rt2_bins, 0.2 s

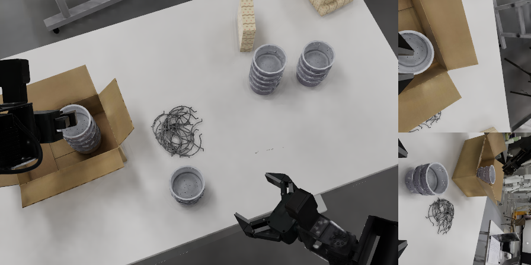R 347 -114 131, 74 53 -42, 58 -81 0, 96. L 589 201 187, 43 -39 -82, -32 -91 26, 23. Camera 152 48 1105, 34 -10 -94, -28 -96 0

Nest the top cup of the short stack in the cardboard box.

0 128 128 128 128 128 128 25 111 113 128 128 128 128 197
